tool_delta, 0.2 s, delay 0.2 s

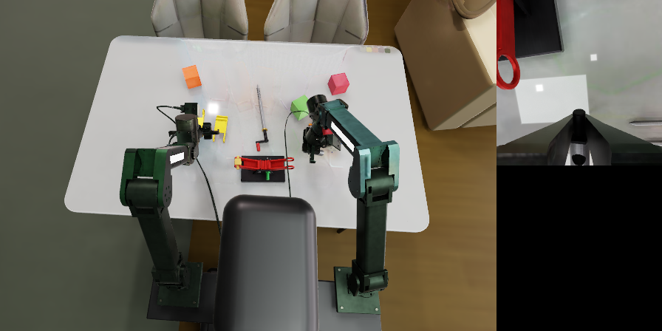R 198 898 385, -13 99 -6, 15 8 98, 13. L -196 883 476, -2 68 74, -100 -1 -1, 45. Camera 949, -1 94 34, 100 1 0

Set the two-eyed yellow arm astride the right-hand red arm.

R479465484469531450487 L495415434540504544455
